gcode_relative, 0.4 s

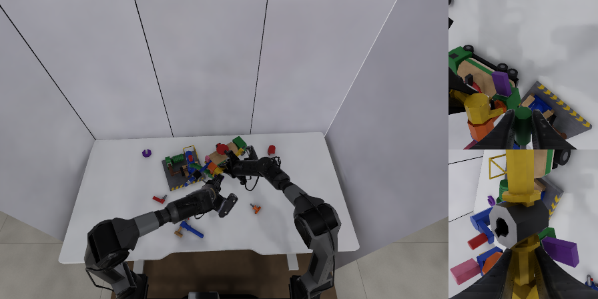R 403 -14 188, 36 68 -63, -51 -42 -75, 16. L 300 27 208, 57 -8 -82, -65 57 -50, 14. Camera -105 -28 1071, 56 1 -83, 2 -100 -1

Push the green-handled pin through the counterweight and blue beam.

T1 G91 G1 X0.0 Y0.0 Z0.0 A0.0 B0.0 C0.0 S0.0
T2 G91 G1 X4.3 Y4.9 Z0.9 A0.0 B0.0 C0.0 S11.0
